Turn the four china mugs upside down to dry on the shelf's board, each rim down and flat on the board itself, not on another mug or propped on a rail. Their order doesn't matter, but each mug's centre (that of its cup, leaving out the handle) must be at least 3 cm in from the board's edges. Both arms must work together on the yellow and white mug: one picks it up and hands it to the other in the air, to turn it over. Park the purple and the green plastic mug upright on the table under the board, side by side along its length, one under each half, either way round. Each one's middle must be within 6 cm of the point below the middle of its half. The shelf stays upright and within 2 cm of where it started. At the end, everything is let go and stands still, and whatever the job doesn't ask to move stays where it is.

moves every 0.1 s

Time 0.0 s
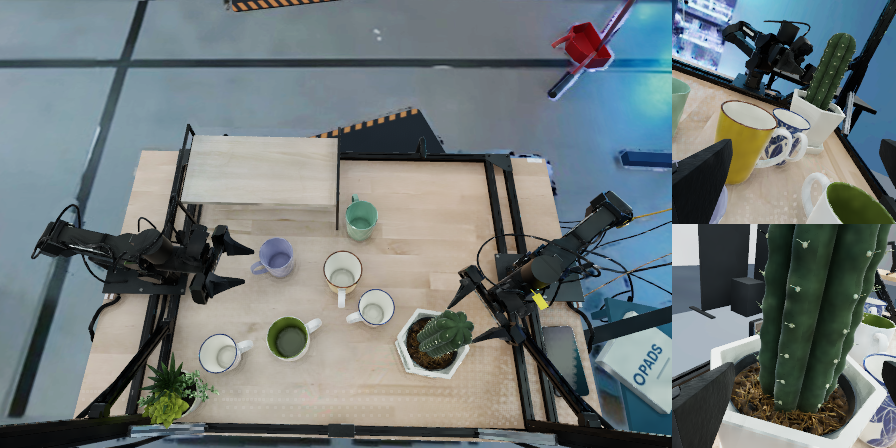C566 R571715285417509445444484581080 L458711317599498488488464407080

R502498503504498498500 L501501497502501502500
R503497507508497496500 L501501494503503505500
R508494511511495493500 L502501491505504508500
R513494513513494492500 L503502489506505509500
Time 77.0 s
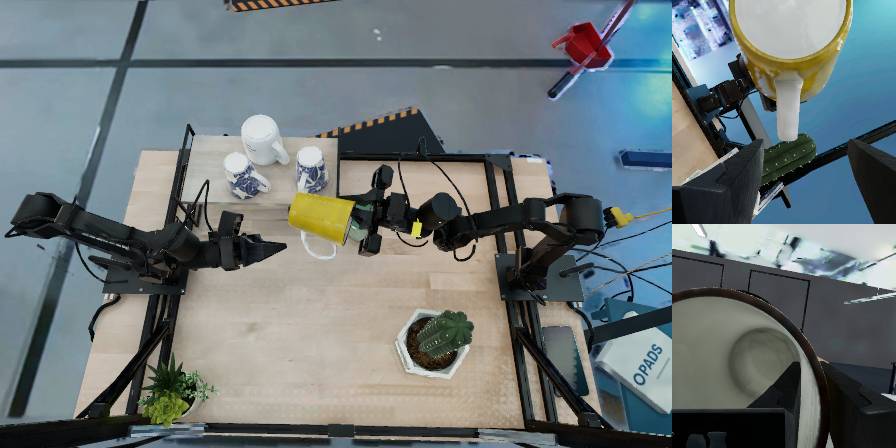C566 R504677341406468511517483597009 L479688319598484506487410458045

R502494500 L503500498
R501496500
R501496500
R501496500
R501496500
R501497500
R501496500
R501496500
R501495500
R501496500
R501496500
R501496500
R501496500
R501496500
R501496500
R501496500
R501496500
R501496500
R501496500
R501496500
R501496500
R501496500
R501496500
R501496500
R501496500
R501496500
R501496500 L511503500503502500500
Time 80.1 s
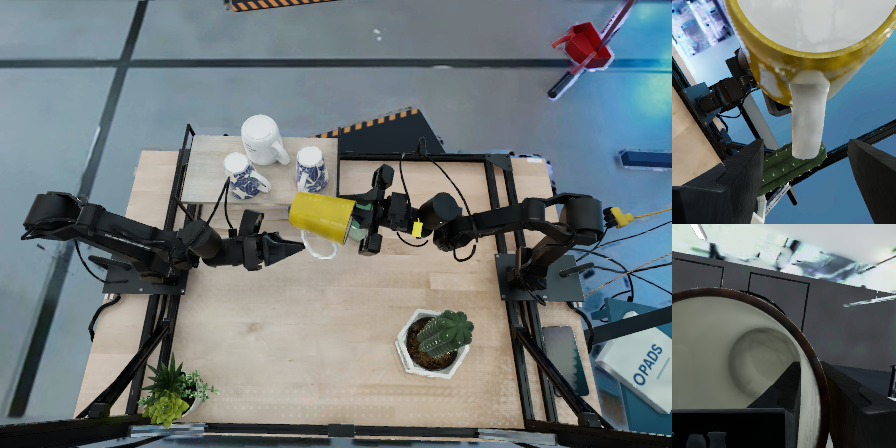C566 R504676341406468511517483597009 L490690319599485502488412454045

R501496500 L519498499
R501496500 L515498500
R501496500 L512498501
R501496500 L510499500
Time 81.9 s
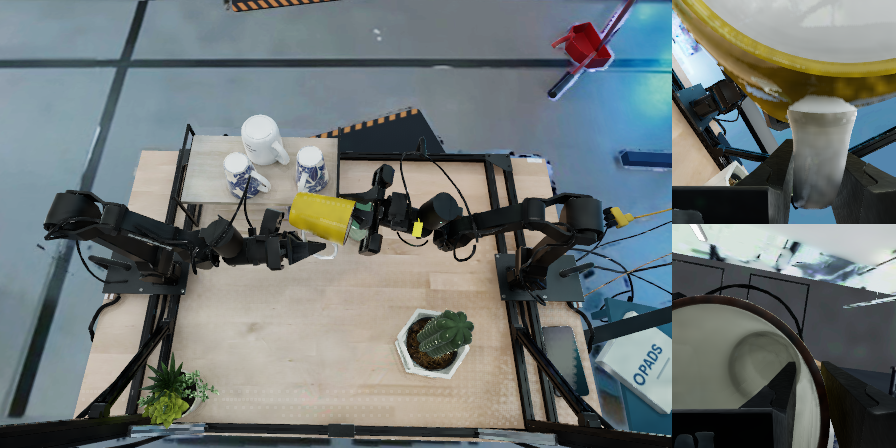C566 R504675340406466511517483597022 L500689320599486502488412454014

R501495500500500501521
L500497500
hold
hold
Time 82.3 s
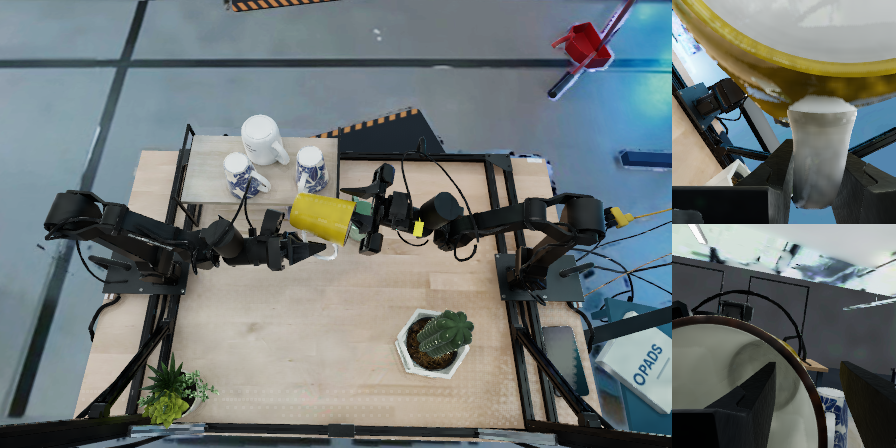C566 R504675340406466511517483597034 L500689320599486502489412454014

hold
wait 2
R506502499
R512505498
R518508497 L496499506502499501490
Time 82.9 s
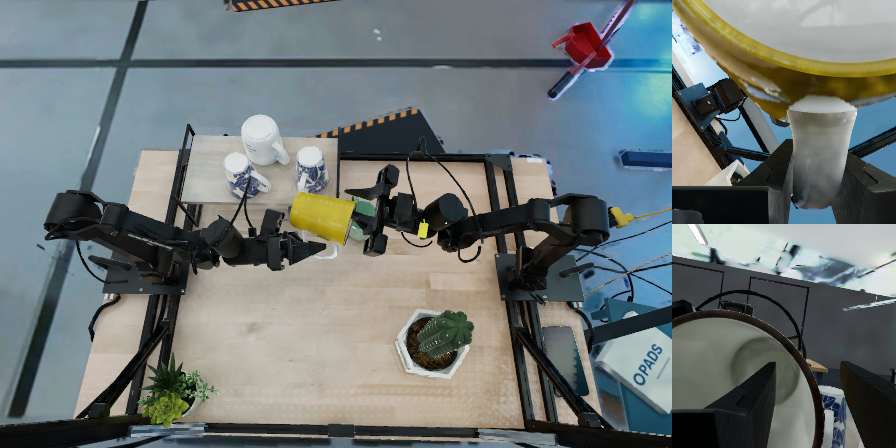C566 R508676340406466511517483597034 L500689320599486502488412454014

R521508497 L492498511503498501490
R524510496 L493498516505496502490
R526511496 L496499518507495503490
R522514498499500496500 L499498520509495504490
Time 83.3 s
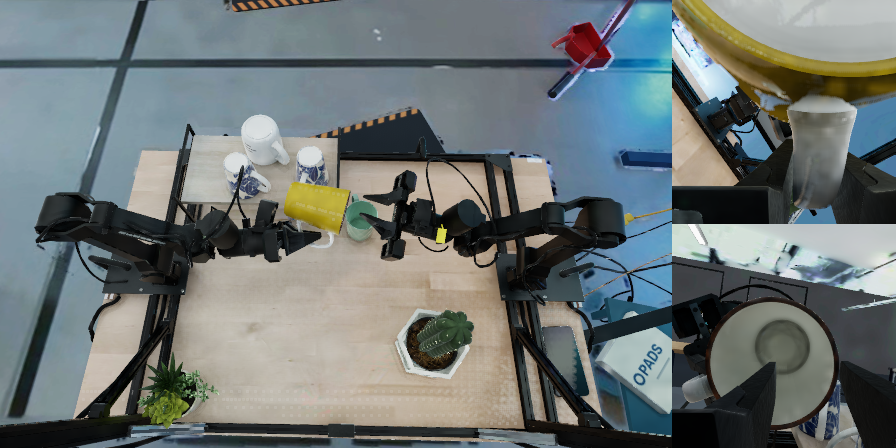C566 R517679339406467511518483597034 L498688327599489507494416447014

R517517500498500492500 L500496522509494504490
R509517502498500489500 L500496525510493506490
R503516503498500488500 L501495528511493506490
R500514503498500488500 L500494532512492507490
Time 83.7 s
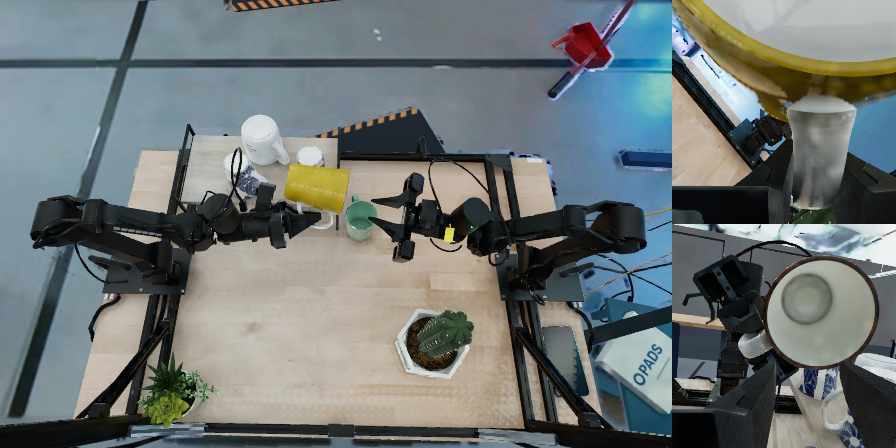C566 R521685340403481512515484597034 L498687338599495515506424435014

R500514504498500488500 L499494533513492508490
R500512504498500489500 L497493535514492509490
R500512503498500490500 L496492535514492509490
R500508502499500493500 L496494524509494506490
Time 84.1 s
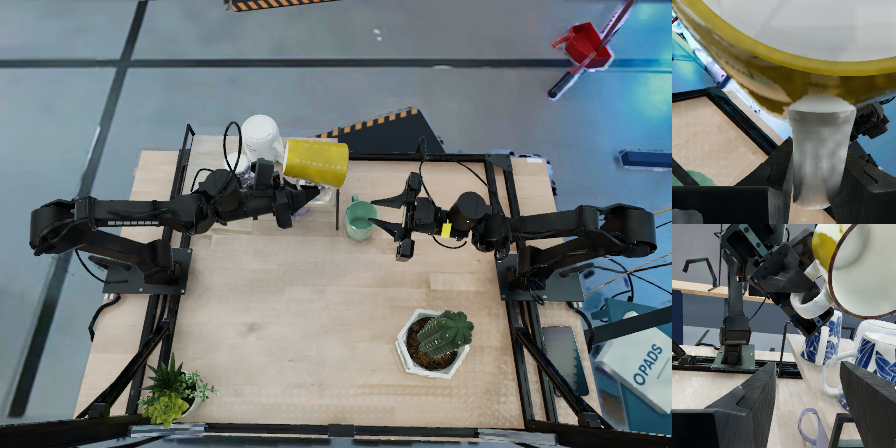C566 R521690341401496513513485598034 L496684352597503525521438424014

R501508501499500493500 L494493524508495507490
R501509502499500492500 L492492529510494509490
R501509502499500493500 L492491529510494508490
R500508502499500493500 L490492526508494508490
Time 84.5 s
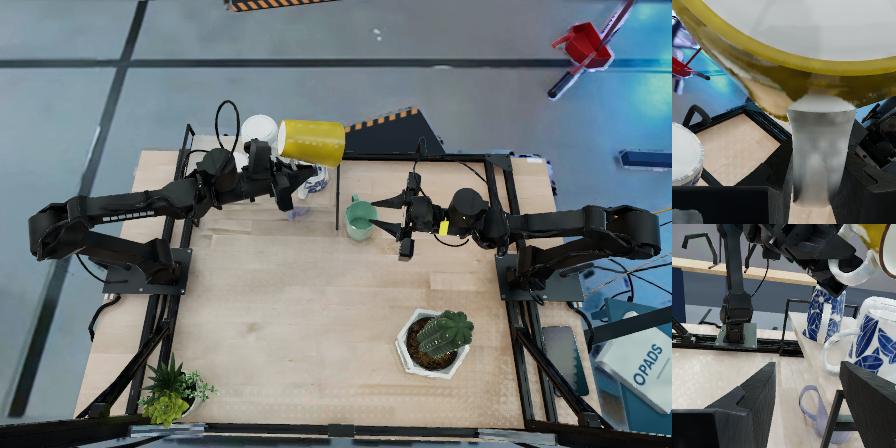C566 R521694342401506513512485598034 L493681363594510533533450420014

R501509501499500493500 L486491529506494510490
R501509502499500492500 L484491531506494511490
R501509502499500492500 L480493530502493510490
R501508502499500493500 L477496528498492510490
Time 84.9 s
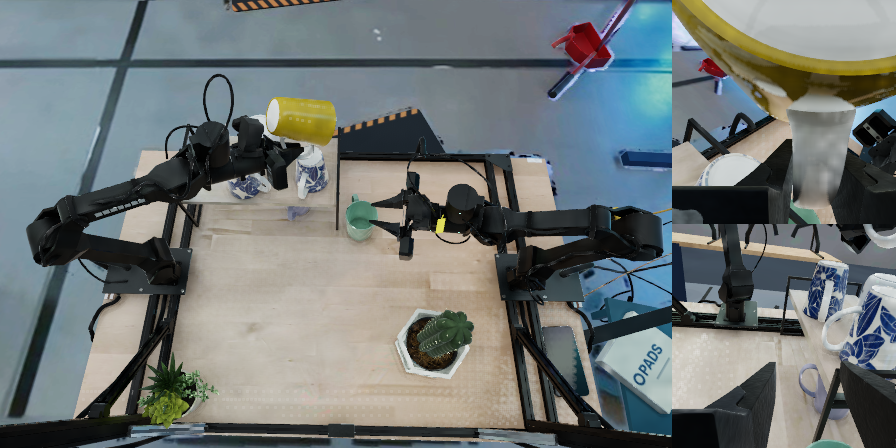C566 R522697343402516513510486598034 L485678375589521541546460421014

R501508502498500493500 L475498528496492511490
R500505501499500495500 L485499516498495506490
R500505501499500495500 L484501514498494505490
R501506501499500494500 L478504519497492507490
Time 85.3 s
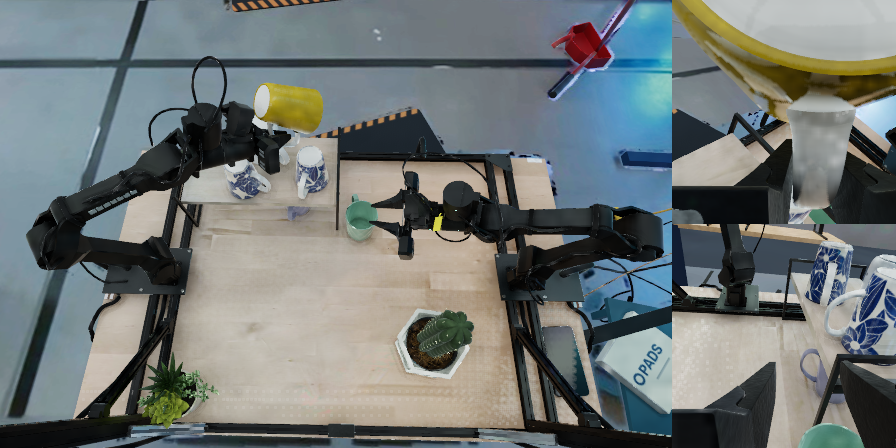C566 R522699343404524512509487599034 L477678382582531548557461428014

R502508502499500493500 L470504525496490508490
R501505501499500495500 L481503515498494505490
R500505501499500495500 L481503513499493505490
R501506501499500494500 L474504516498491506490
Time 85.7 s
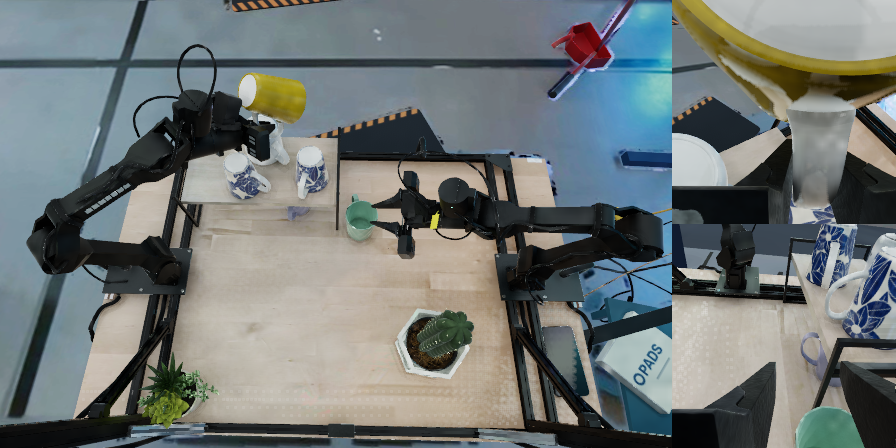C566 R523702344406532512509487599034 L467679389573539556568464436014

R502508501499500493500 L467505520498489508490
R501506501499500495500 L479504513498493505490
R501506501499500495500 L479504511499494506490
R501507502499500494500 L472506513498492507490
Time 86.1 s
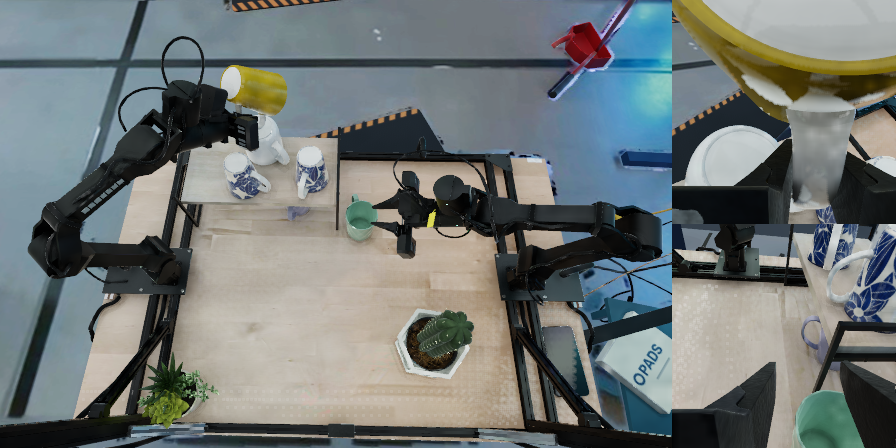C566 R523704344409539512508488599034 L456681395563547562578469445014

R502508502499500492500 L466507515497490509490
R501505501499500495500 L478504510498493506490
R501505501499500495500 L477505508498494506490
R502508502499500494500 L470510508497494509490
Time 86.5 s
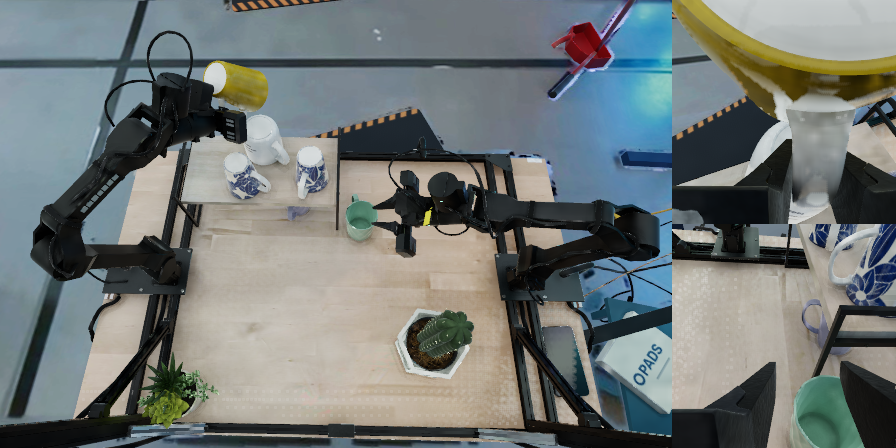C566 R524706345412547511507489599034 L445683399551555567586475455014

R502509502499500492500 L463511509497492511490
R501505500499500495500 L478507505498495507490
R501505501499500495500 L479508502496497508490
R502508502499500493500 L472512501494497511490
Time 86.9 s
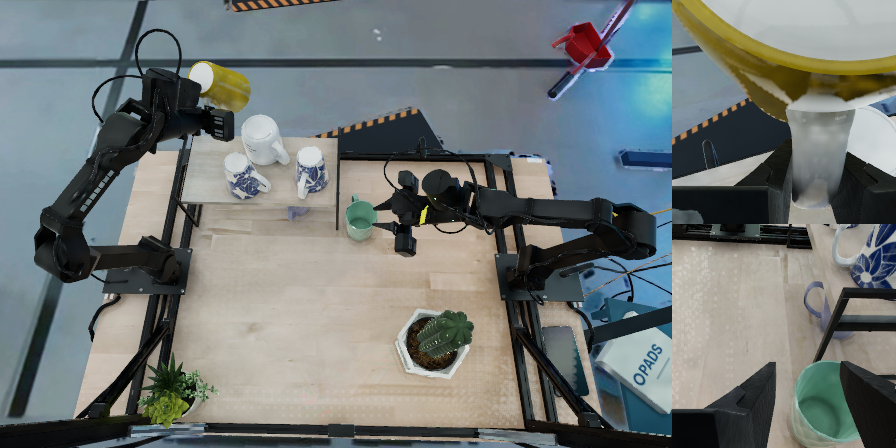C566 R525709345416554511506490599034 L434686400539563567591484462014

R502509502499500492500 L468514501494497512490
R503510502498500491500 L472517497492501513490
R503511503498500489500 L473519492489504515490
R504512504498500488500 L478521488488508514490
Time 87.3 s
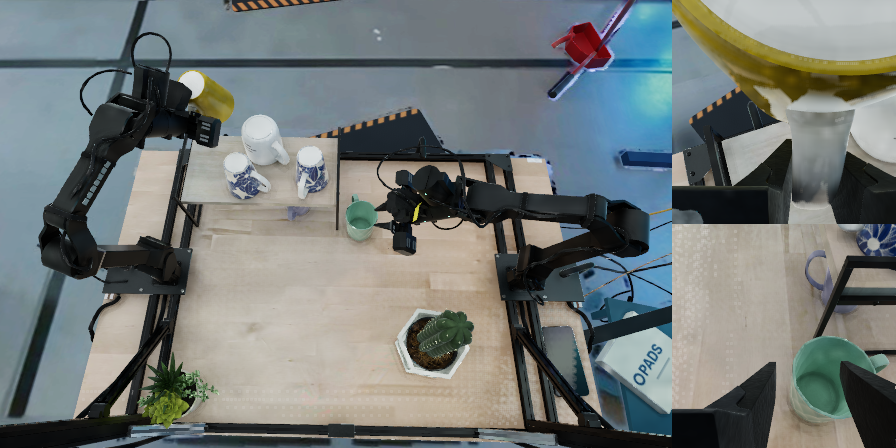C566 R526713347424565509505492600034 L422692398527577557592497461014

R504512503498500489500 L484521487488510512490
R504513503498500489500 L490519487488511510490
R504512502498500488500 L494518487489512508490
R503513503498500489500 L497517487490511506490
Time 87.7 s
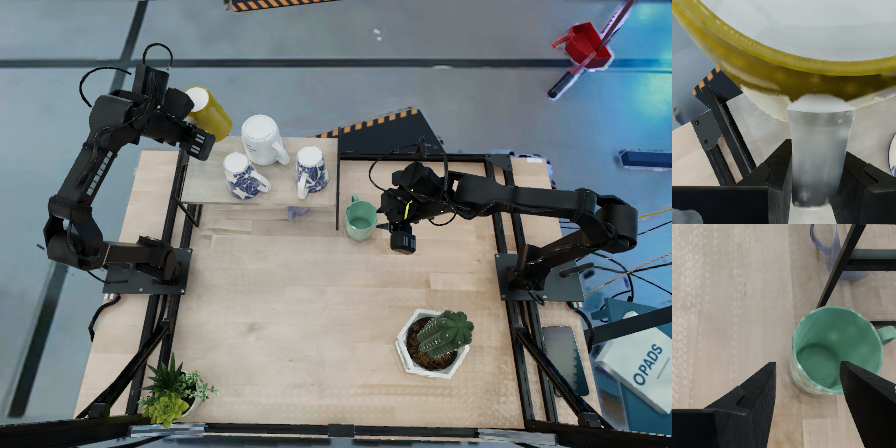C566 R528717347436576507504494600034 L417699393524588541585501447014

R501513503498500491500 L498516489492510504490
R500511502499500493500 L500511492494507502490
R498508501499500496500 L500510495496505501490
R498508501 L500509496497503501490
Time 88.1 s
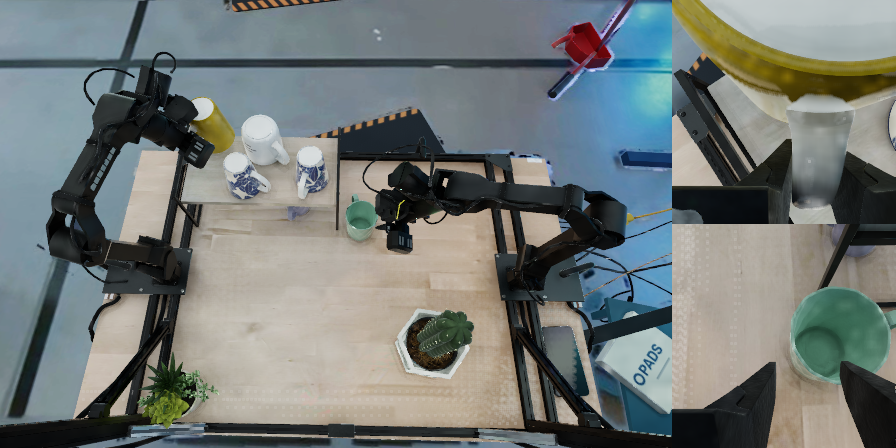C566 R528721348442581506504496600034 L417703390525591532580499440014

R497507501 L500509497498502501490
R498506500500500499500 L500508498498502501490
R498505500 L500507498
R498505500 L500506497498502500490
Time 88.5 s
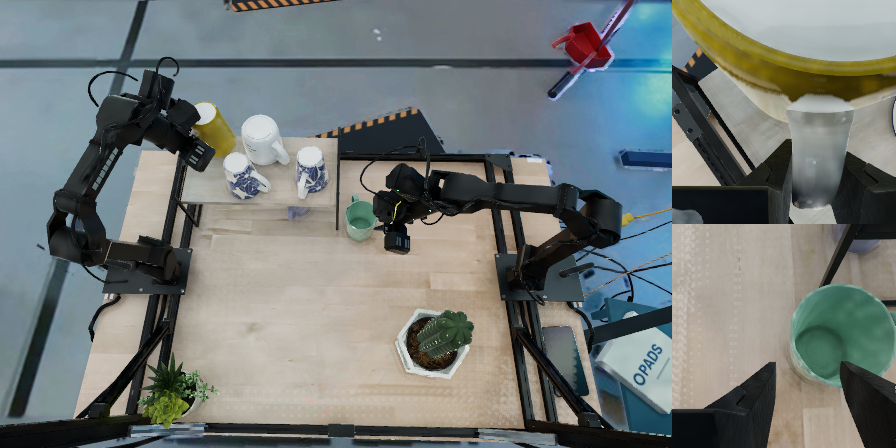C566 R527723348443582505503496600034 L417706389525592530579498438014

R498505500500500499500 L501506498
R498505500 L501505498499502501490
R499504500 L500505498
R500502500 L500503498
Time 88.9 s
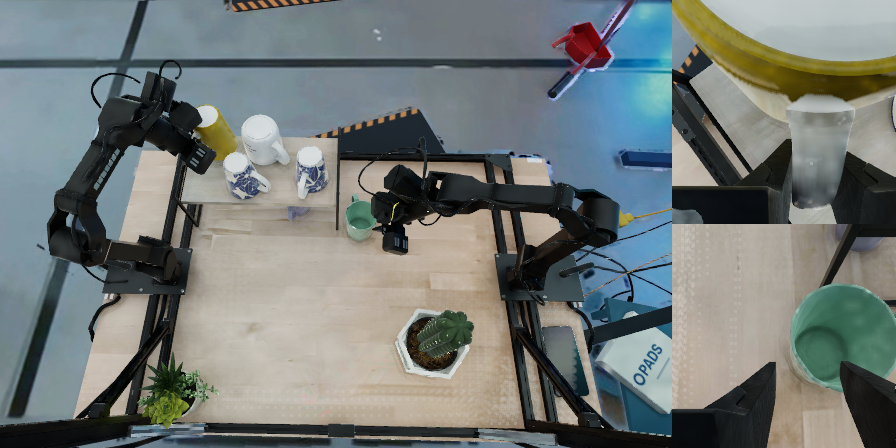C566 R526725349443582506503496600034 L417707389525593528577498437014

hold
hold
hold
L499503500
L499505500499500500490
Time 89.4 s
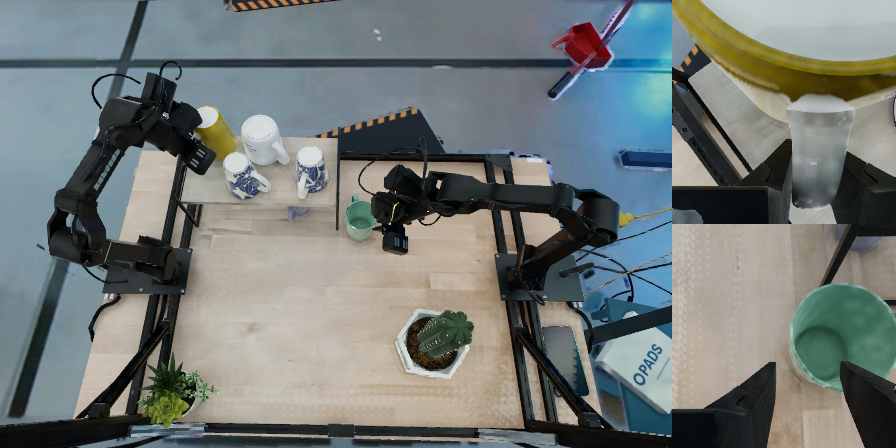C566 R527725349443582506503496600034 L417708388525593528577498437014

L499505500
L500503499
L500503499
L500504499
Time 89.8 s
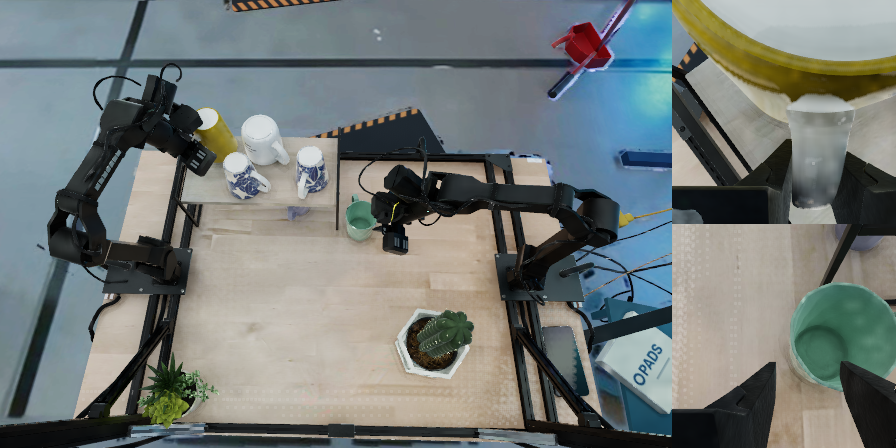C566 R527725349443582506503496600034 L417710388525593527577498437014

L500505500
L500505500
L501504500
L501505499
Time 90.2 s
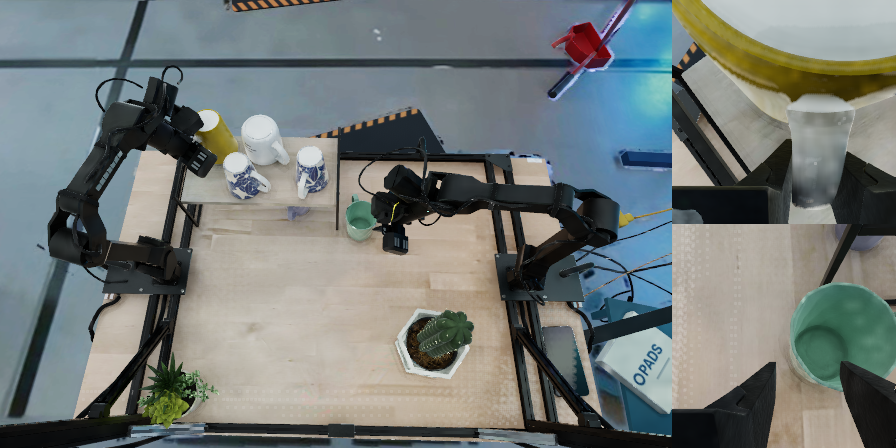C566 R527725349443582506503496600034 L417711388525593527577498437014

L500505499
L500504499
L501504500
L501505500
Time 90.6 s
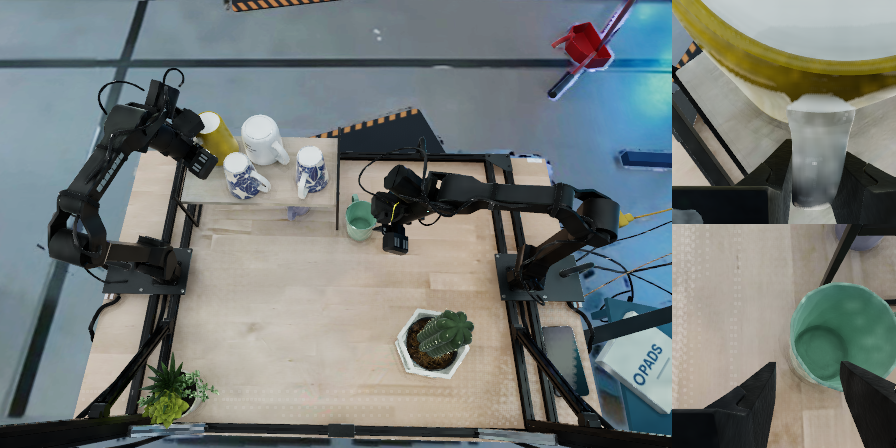C566 R527725349443582506503496600034 L417713388525593528577498437014

L500505500
L499505499
L500500500500500500490
L500500500
